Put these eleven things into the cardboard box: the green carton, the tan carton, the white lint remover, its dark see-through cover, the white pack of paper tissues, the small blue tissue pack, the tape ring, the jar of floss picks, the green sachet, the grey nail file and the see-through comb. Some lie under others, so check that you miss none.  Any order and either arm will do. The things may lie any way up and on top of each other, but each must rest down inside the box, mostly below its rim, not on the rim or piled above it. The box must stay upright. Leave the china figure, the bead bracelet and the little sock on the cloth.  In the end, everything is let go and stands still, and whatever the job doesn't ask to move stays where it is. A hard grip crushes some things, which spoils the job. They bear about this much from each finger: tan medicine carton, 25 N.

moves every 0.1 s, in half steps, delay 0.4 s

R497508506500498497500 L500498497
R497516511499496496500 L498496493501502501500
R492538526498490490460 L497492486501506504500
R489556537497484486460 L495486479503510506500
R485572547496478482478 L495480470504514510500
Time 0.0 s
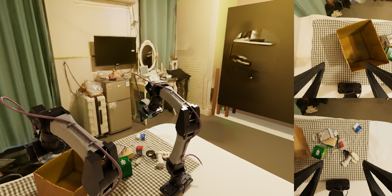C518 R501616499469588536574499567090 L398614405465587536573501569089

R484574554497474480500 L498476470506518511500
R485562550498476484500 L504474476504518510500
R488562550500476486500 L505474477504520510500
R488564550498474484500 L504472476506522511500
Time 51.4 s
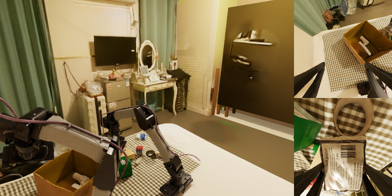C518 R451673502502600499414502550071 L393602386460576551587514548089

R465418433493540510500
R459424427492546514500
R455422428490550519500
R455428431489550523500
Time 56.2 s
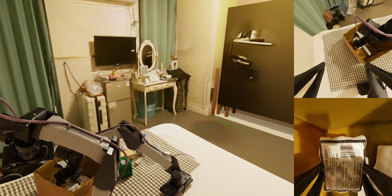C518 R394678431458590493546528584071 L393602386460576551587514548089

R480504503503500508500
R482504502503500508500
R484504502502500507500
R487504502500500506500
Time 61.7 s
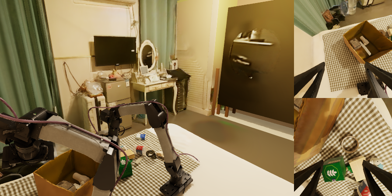C518 R445657480473596490491508599089 L393602386460576551587514548089

R536502529504476510500
R536504529504472510500
R544510532503472508500
R537506525503478508500
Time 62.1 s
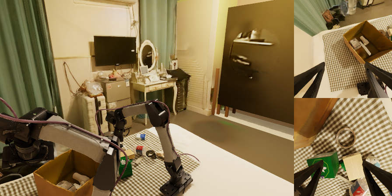C518 R452663487475596489481506598089 L393602386460576551587514548089

R531506519502478507500
R523504514502478507500
R521504512499480507500
R521506510497484506500
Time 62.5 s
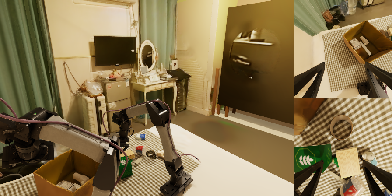C518 R458668494475596489472504596089 L393602386460576551587514548089

R520508505496488504500
R516508498494490503500
R513508496493490502500
R513508496493492502500
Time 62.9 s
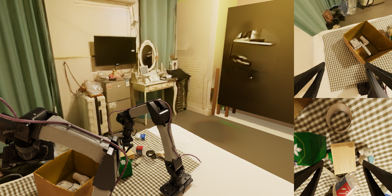C518 R463670499475596490464500593089 L393602386460576551587514548089

R514510497493492502500
R514510497493492502500
R513506493493494502500
R508504489490496502500
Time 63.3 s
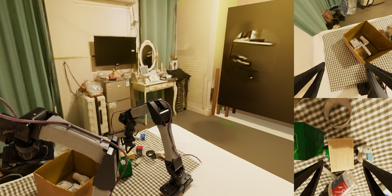C518 R465671501475596490460499592089 L393602386460576551587514548089

R505502486490498502500
R503500486490498502500
R503498486490500502500
R503498486490500502500
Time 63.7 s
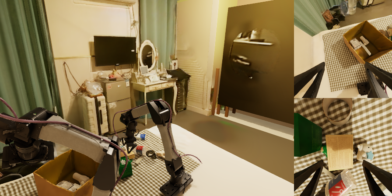C518 R466673503475596490457498590089 L393602386460576551587514548089

R503498489493500502500
R504498490
R503498491
R503498494
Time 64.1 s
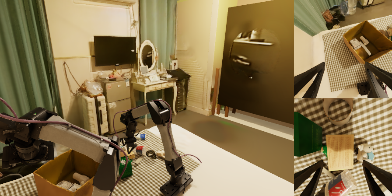C518 R466673502475596489457498590089 L393602386460576551587514548089

R503500497
hold
hold
hold
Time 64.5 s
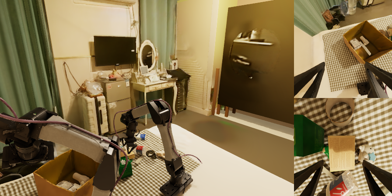C518 R467673501474596487457500590089 L393602386460576551587514548089

R500502500499500499500
R499504501496500496500
R499510501489498492500
R496512504486498489500
R493514504487498490500
R496516499490500493500
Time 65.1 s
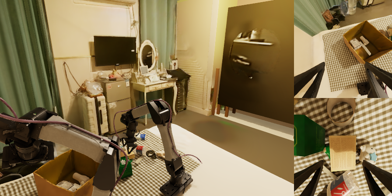C518 R467673501475596486457502590089 L393602386460576551587514548089

R496520493493500496500
R494522492
R490524493
R490526493
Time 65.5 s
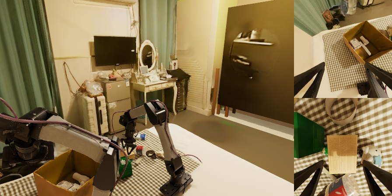C518 R466676501480596480457510590089 L393602386460576551587514548089

R490526493
R490518496
R487516496
R487518496
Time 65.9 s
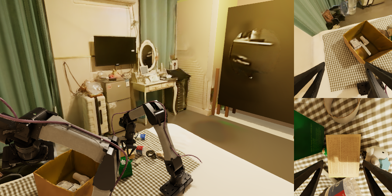C518 R467679501481596477457513589089 L393602386460576551587514548089

R487522493
R489522492
R490516493
R490510496
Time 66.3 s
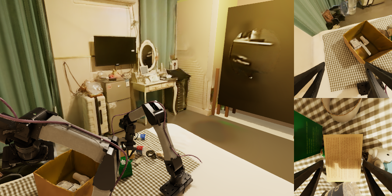C518 R466681501481596478457512589089 L393602386460576551587514548089

R491506497
R491506497
R493506496
R493506496
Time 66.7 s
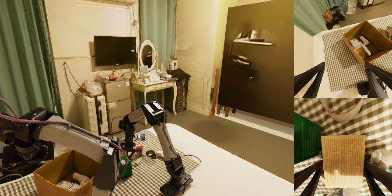C518 R466684500481596477456513589089 L393602386460576551587514548089

R493506496
R496504496
hold
hold
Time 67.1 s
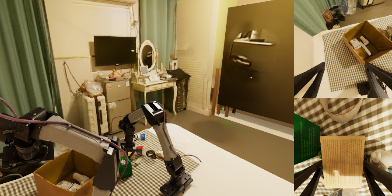C518 R466684500481596478457512589089 L393602386460576551587514548089

hold
hold
R500500500500500500495
R500500500500500500495
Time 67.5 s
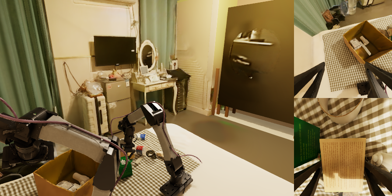C518 R465684499481596477457513589089 L393602386460576551587514548089

R501500501500500500495
R500500500500500500495
R500500500500500500495
R501500501500500500495
R500500500500500500495
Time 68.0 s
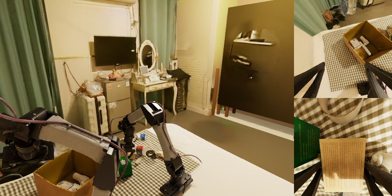C518 R465684499481596478457513590084 L393602386460576551587514548089

R500500500500500500495
R501500501500500500495
hold
hold
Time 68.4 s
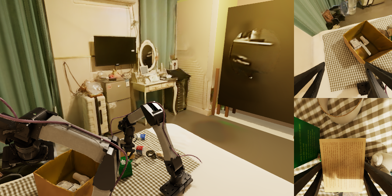C518 R465684499481596478457513590077 L393602386460576551587514548089

R500500500500500500508
hold
hold
hold
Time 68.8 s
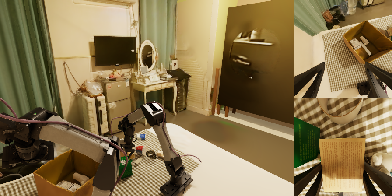C518 R465684500481596478457512590074 L393602386460576551587514548089

hold
R500492500
R500486500
R500468500
R500450500
R494422494
R486400492503504503500
R469380478506510503500
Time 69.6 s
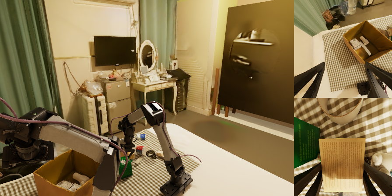C518 R465684499481596477457513590074 L393602386460576551587514548089

R457368464506516503500
R443366447506524503500
R438370437506532503500
R435376432506538500500
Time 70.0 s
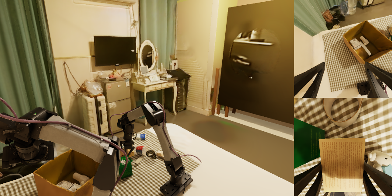C518 R464678499482596476458514590074 L393602386460576551587514548089

R434376433506542500500
R438382440507542501500
R443388444507544501500
R450412451506542500500
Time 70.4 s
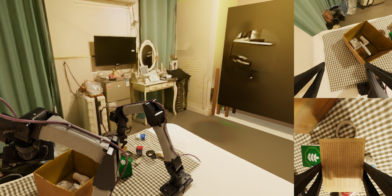C518 R453662490479596479465512593074 L393602386460576551587514548089

R450432454504540499500
R464464468503534497500
R460480469503534497500
R454482467504536501500
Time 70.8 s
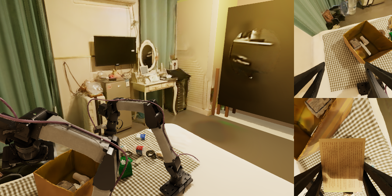C518 R440645478474595485479509597074 L393602386460576551587514548089

R449476470506532506500
R442478463507532510500
R433480463507534513500
R430484466507536515500
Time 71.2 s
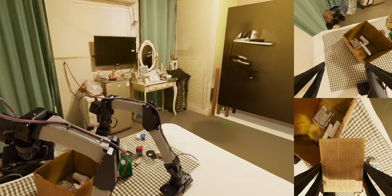C518 R434639470473596488493510599074 L393602386460576551587514548089

R419482463507536521500
R416480463506538525500
R418476470506536528500
R415474467505536532500
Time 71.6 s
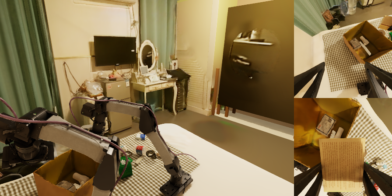C518 R426639461472596492505510599074 L393602386460576551587514548089

R410472466505538535500
R416470474505534535500
R412472470503534537500
R408470469502534541500
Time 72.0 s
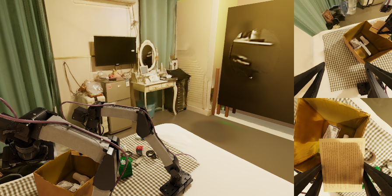C518 R417640451466594496518511598074 L393602386460576551587514548089

R418468478503530537500
R420482476500528534500
R421498478499528530500
R429522487502526521500
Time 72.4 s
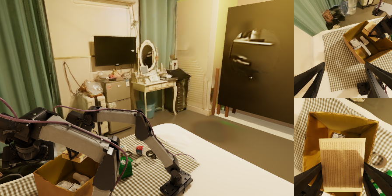C518 R408641443458591500529514595074 L393602386460576551587514548089

R439542491503522514500
R452532498504516513500
R462532508506514508500
R470540510507510504500
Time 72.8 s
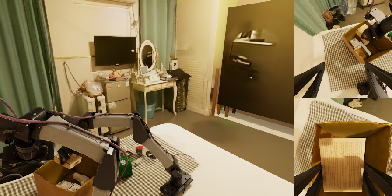C518 R400645436452588503538518591074 L393602386460576551587514548089

R473556510507508498500
R477546509507508501500
R479538510507506501500
R477524509506506506500
